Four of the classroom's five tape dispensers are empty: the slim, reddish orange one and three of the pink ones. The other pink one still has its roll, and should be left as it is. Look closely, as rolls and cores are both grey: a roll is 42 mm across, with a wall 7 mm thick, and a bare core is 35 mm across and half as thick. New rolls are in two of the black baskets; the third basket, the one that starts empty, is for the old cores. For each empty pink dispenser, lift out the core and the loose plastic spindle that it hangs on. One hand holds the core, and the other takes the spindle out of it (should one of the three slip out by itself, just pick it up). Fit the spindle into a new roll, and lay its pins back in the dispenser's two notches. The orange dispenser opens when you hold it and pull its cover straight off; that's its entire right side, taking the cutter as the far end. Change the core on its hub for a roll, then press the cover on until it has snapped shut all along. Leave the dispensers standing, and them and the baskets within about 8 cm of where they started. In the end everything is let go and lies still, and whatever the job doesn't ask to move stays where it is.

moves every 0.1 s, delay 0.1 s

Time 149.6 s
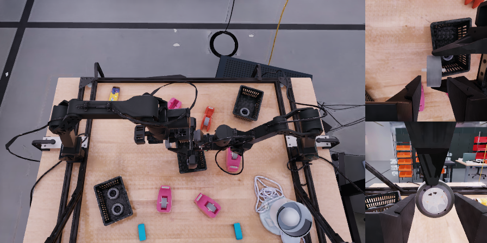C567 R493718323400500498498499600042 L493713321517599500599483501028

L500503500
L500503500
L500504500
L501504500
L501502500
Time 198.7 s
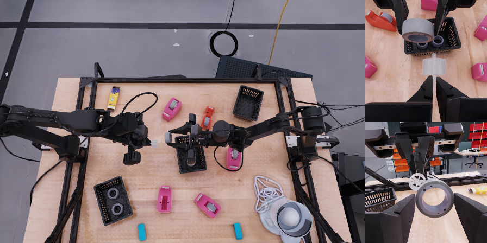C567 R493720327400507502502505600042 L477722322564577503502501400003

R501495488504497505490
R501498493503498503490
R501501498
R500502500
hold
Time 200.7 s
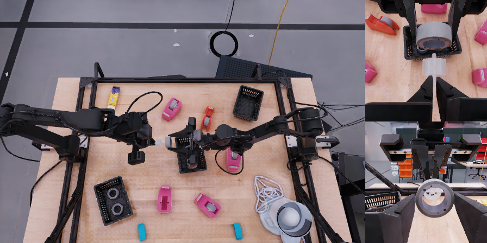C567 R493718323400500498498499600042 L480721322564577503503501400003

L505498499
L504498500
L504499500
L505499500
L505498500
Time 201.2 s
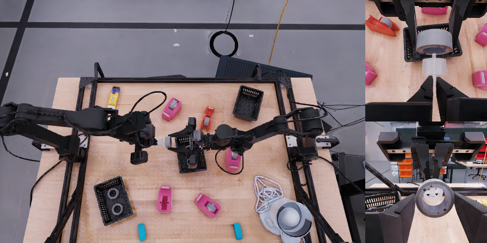C567 R493718323400500498498499600042 L482721322563577503503501400003

L503499500
L502499500
hold
hold
hold
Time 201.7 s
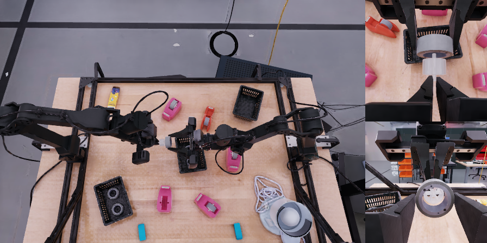C567 R493718323400500498498499600042 L484721322563577503503501400003

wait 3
L502499499
L504499499
L505499500
L505500500
L504500500
L505499500
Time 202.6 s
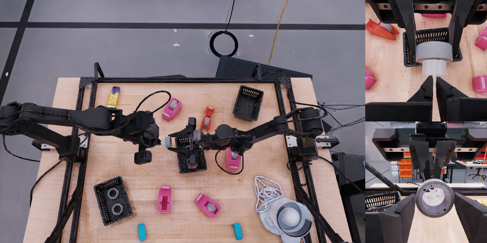C567 R493718323400500498498499600042 L486720322563577503503501400003

L505499500
L505499500
L504499500
L503500500
L503500500
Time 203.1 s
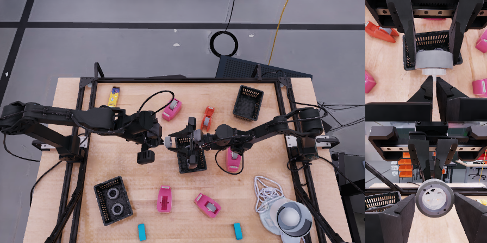C567 R493718323400500498498499600042 L488720322563577503503501400003

L504499500
L504498500
L502499500
hold
hold
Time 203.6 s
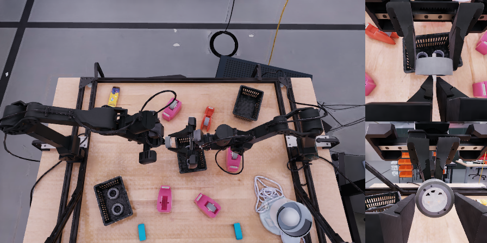C567 R493718323400500498498499600042 L489720322563577503503501400003

hold
hold
L500500500500500500514
L500500500500500500510
L500500500500500500507
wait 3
L499498500
L498497500
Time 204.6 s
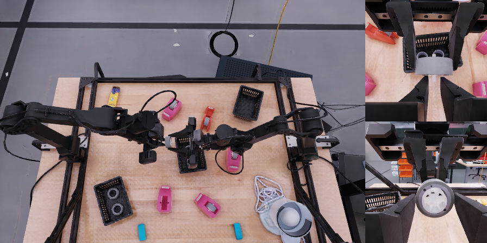C567 R493718323400500498498499600042 L489720322563577503503501400013

L494493500
L491490500
L492491500500500502500
L494492500500500503500
L496492500500500507500
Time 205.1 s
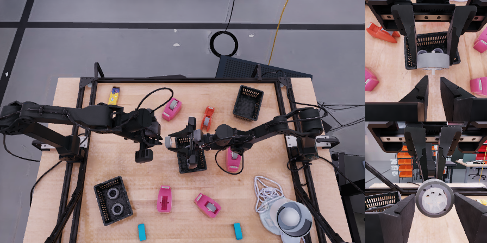C567 R493718323400500498498499600042 L486716322562578503503501400013

L498494499500500512500
L501493500500500516507
L502494501500500518507
L503496500500500514509
L504498500500500510505
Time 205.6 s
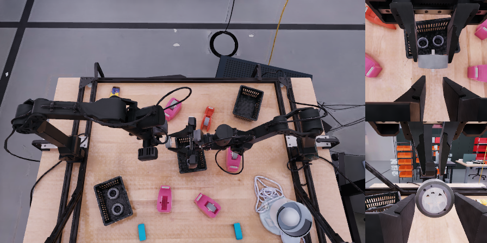C567 R493718323400500498498499600042 L486712322542591503503502400020

L504498500500500508500
L504498500500500507500
L503499500500500507500
L504498500500500506506
L504499500500500505505
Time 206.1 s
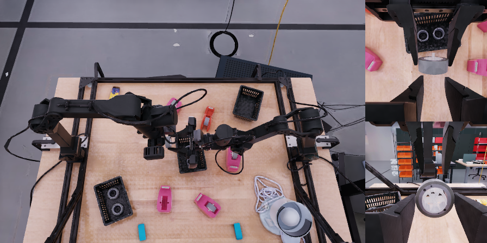C567 R493718323400500498498499600042 L488711322530596502502502400024

L504499500500500505500
L504499500500500506500
L504499500500500506500
L502500500500500503500
L502500500500500503500
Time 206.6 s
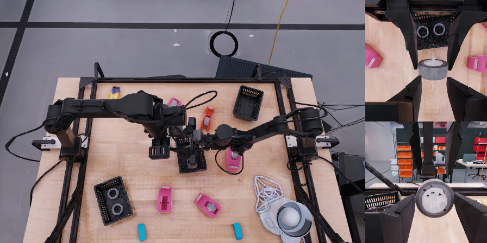C567 R493718323400500498498499600042 L490711322521598502502502400028

L503500500500500504500
L503499500505522502500
L501500500510544501500
L500500499512556500500
L500500500511555500500
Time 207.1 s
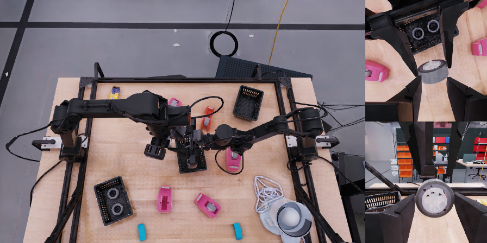C567 R493718323400500498498499600042 L492711323518598502464509407028

L500500500511555500500
L500500500512555500500
L499500500512554500500
L499500500512554500500
L500500500507533500500
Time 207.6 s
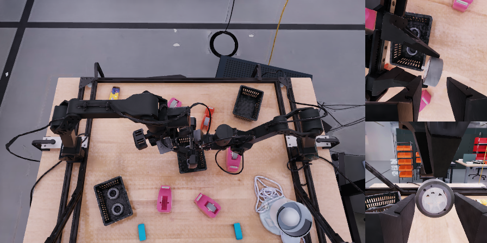C567 R493718323400500498498499600042 L492711323519598501404519479028

L500500500502511500500
hold
hold
hold
hold
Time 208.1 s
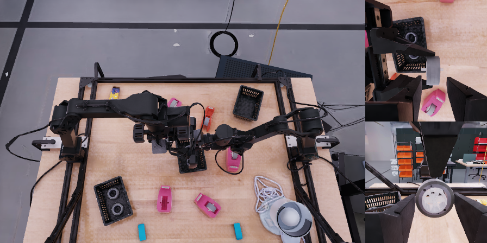C567 R493718323400500498498499600042 L492711323519598501402519498028

L500502500
L501504500
L502505500
L501505500
L501505500
L501505500500501500500
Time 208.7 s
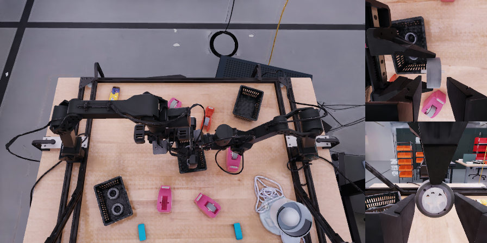C567 R493718323400500498498499600042 L493712323519598501402519498028

L501504499
L500504500
L500503500
L501503500
L501504500
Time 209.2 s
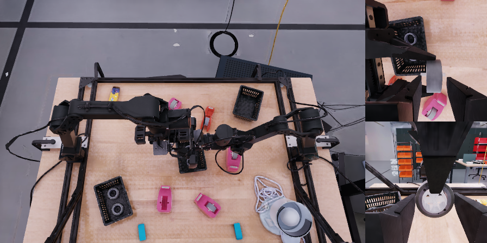C567 R493718323400500498498499600042 L493714323519598501402519499028

L501504500
L500502500
L500501500
hold
hold
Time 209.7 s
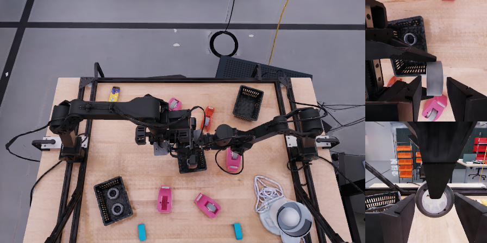C567 R493718323400500498498499600042 L493716323519598501402519499028

L500500500500500500472
L500500500500500500472
L500500500500500500483
L500500500500500500483
L500500500500500500483
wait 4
R500500500499500500514
R500501500499500500509
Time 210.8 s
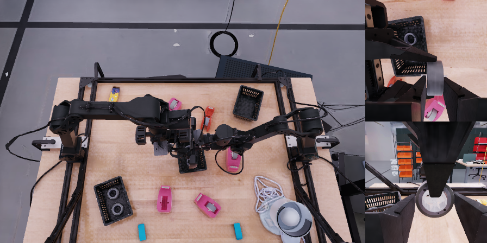C567 R493718323400500498498499600042 L493716323519598501402519499017

R500500500500500500508
hold
hold
hold
R504500500
R507499500
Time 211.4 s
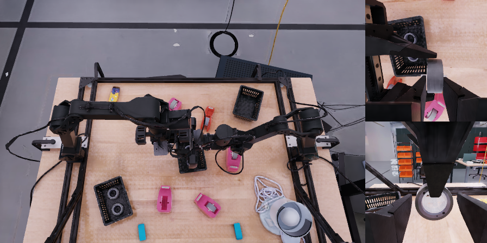C567 R493718323400500498498500600050 L493716323519598501402519499017

R517498500
R526497500
R532498499500500501493
R531497500500500502493
R525498500500500502495
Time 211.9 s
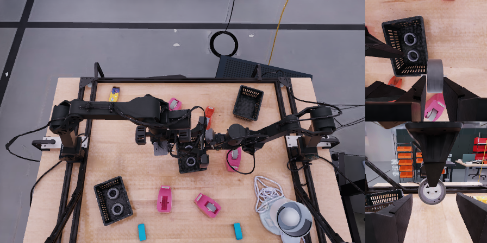C567 R504716323400499498498500600046 L493716323519598501402519499017

R520498500500500502491
R517499500500501501492
R515499500500500501495
R512500500
R509500500
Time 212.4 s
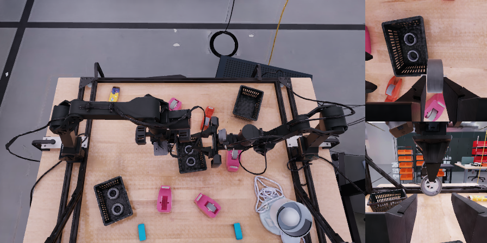C567 R513715323400497498498500600037 L493716323519598501402519499017

R507500500
R504499501
R504499500500500501495
R505499500500500501495
R505501500
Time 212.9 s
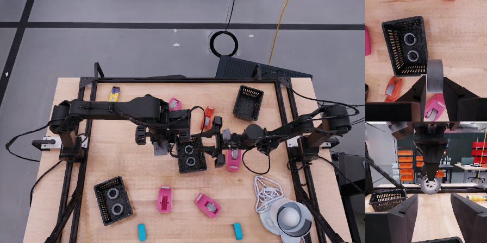C567 R516715323400496498498500600034 L493716323519598501402519499017

R505500500
R504500500
R502500500
hold
hold
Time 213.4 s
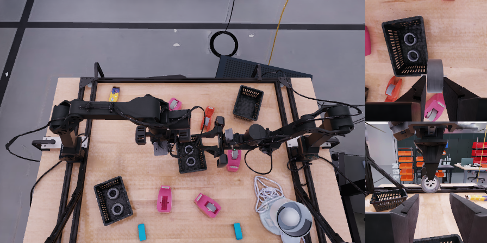C567 R518715323400496498498500600033 L493716323519598501402519499017

hold
L502504490500501501490
L506515463498502504490
L507529429498503508490
L500539407498503510490
L489542403500503510490
L483537417501503509490
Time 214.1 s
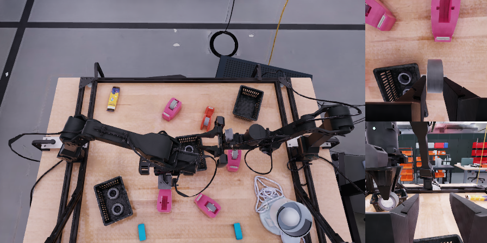C567 R518715323400496498498500600033 L494728294508600499400508503017

L485524445501502506490
L493510478
L499502496
hold
hold
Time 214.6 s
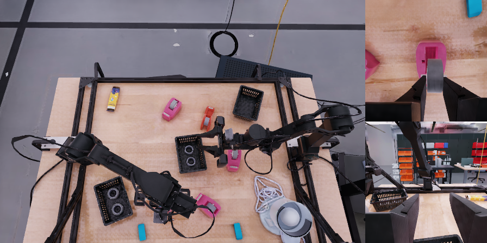C567 R518715323400496498498500600033 L490737276501600500400501505017

hold
L501503500
L501507500
L500509500
L500510499
L500509500501500499490
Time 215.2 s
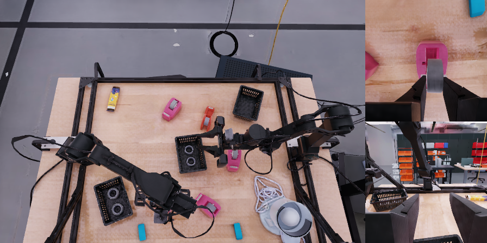C567 R518715323400496498498500600033 L490739276501600500400501505017

L500508499
L500508500
L501505499
L501505500
L500505500
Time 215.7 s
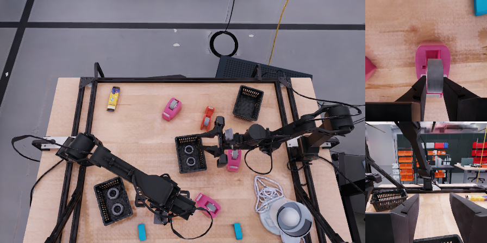C567 R518715323400496498498500600033 L490743276502600501400502506017

L500506500
L500505500
L500505500
L500506500
L500505500
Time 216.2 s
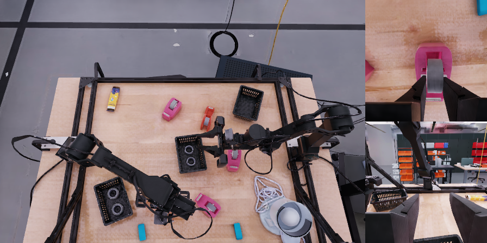C567 R518715323400496498498500600033 L490745276502600501400502506017

L500505500
L500505500
L500506500
L500504500
L500503500
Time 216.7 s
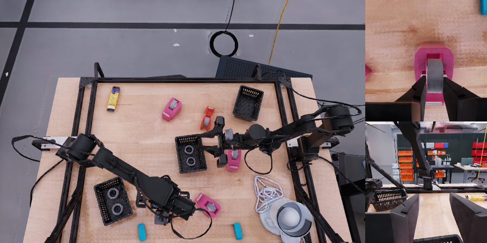C567 R518715323400496498498500600033 L490747276502600501400502506017

L500503500
L500502500
hold
hold
hold
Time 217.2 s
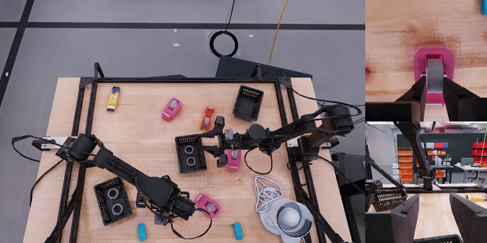C567 R518715323400496498498500600033 L490748276502600501400502506017

hold
L500501500500499500490
L499503500
L500505500499499501490
L500506499
L500505500
L500504500
L500502500
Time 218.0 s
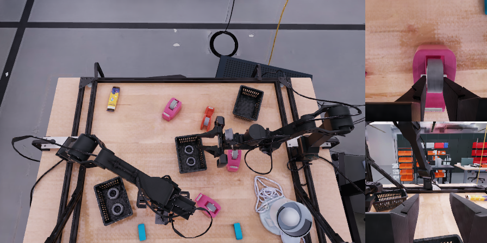C567 R518715323400496498498500600033 L490750276501600500400501505017

L500502500
hold
hold
L500500500501500500514
L500500500500500500512
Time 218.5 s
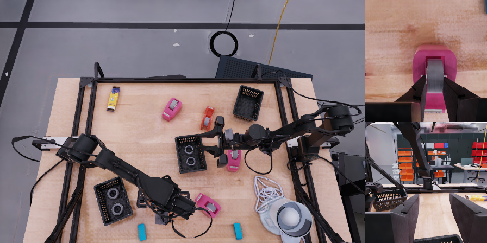C567 R518715323400496498498500600033 L490751276501600500400501505018

L500500500500500500510
hold
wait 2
L500496500
L500492500
L500487500
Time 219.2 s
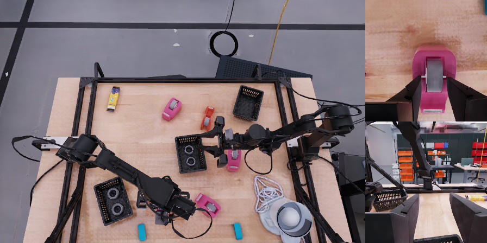C567 R518715323400496498498500600033 L490750275501600500400501505028

L500485500
L500484500
L500489500
L500491500500500500521
L500492500500500500521
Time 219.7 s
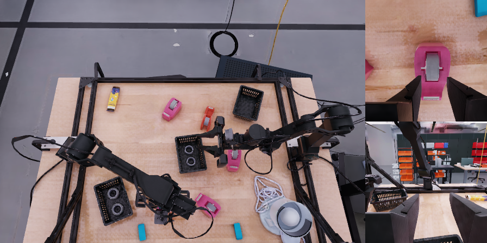C567 R518715323400496498498500600033 L490743276501600500400501505032

L500494500500500500513
L500497500
hold
hold
hold
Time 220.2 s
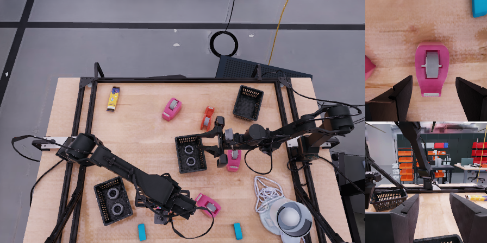C567 R518715323400496498498500600033 L490742276501600500400501505049

R501502498502500499500 L501499502499498498500
R501503496504500497500 L502498505497495496500
R502504493508498494500 L504496509495492494500
R502505491510497492500 L505495512494490493500
R501504492509498493500 L504496510495491494500
R501504491509498493500 L504496509495491494500
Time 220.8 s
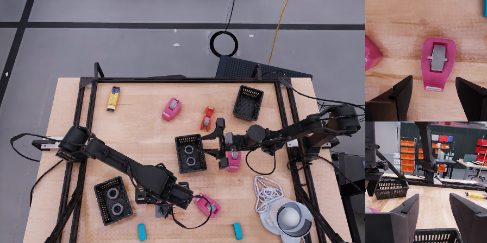C567 R519717320400505495494489599033 L492740280510599495401509493049

R501504491510497493500 L504495511494490493500
R502504491510497493500 L504495511494490493500
R502504491510497493500 L504495511494490493500
R502505491510496492500 L505495512494490493500
R501504491510496493500 L504495511494491493500
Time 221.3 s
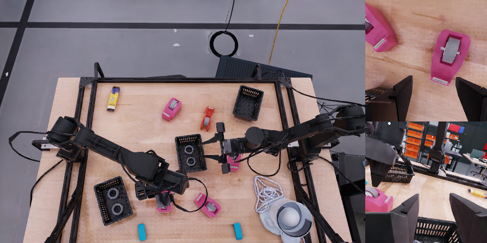C567 R520719315402518491487474595033 L493738285523597489405520475049

R501504490510495493500 L505495512494491493500
R502504490510495493500 L504494512493490492500
R502504491510495494500 L505495511493490493500
R502504491510495494500 L505495511494491493500
R502503490510495494500 L505494512493491492500
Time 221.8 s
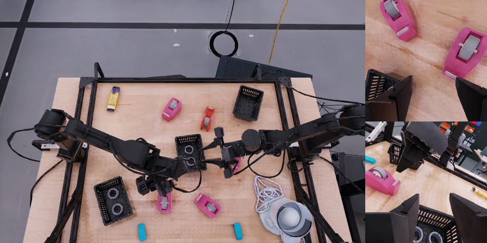C567 R521722311406532488475459588033 L496736291538591484414528457049

R502504491510495494500 L504494512493491493500
R501504491510494494500 L505494512493491493500
R501504490509494493500 L505494512493491492500
R502504491509494493500 L504495512493491492500
R502505491509493494500 L505494512493491492500
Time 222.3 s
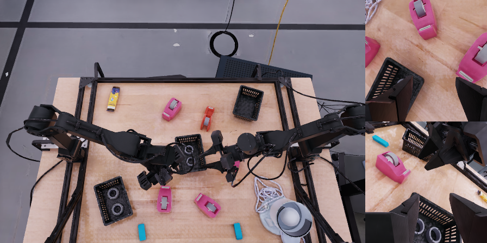C567 R522724306412545485461449577033 L498733297553583482427533441049

R502503491509493494500 L505494512493491493500
R502504491510493494500 L505494512493492492500
R502504491510493494500 L504494513492492492500
R502505491509493495500 L504494514492492492500
R502504491509493495500 L505494513493492492500
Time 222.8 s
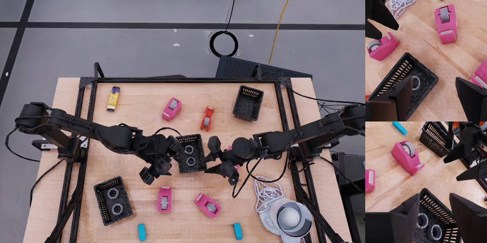C567 R523727301419556482446442562033 L500731303566572481441535427049

R501504492509493494500 L505494512493492492500
R501504491509492494500 L505493512492492492500
R502504491509492495500 L504493513492493492500
R501502495505495497500 L502497508495496495500
R501502495505496497500 L502497508495496495500
